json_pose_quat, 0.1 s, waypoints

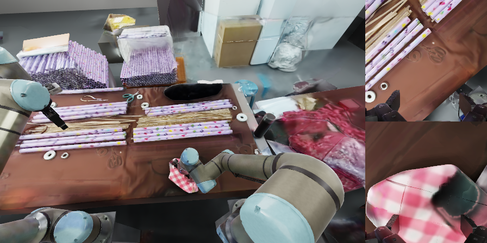R 251 -64 22, 13 13 -98, -67 -72 -18, 88. L 371 447 424, 0 0 -100, -68 -73 0, 87. Camera -86 -55 955, 62 -4 -79, -9 -100 -1
{"right": {"position": [0.251, -0.064, 0.022], "rotation": [0.084, -0.925, 0.368, -0.037], "gripper": 0.088}, "left": {"position": [0.371, 0.447, 0.424], "rotation": [0.002, -0.930, 0.368, -0.001], "gripper": 0.087}}

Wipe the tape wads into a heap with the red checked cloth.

{"right": {"position": [0.249, -0.133, 0.021], "rotation": [0.083, -0.936, 0.342, -0.030]}, "left": {"position": [0.371, 0.447, 0.423], "rotation": [0.001, -0.930, 0.368, -0.001]}}
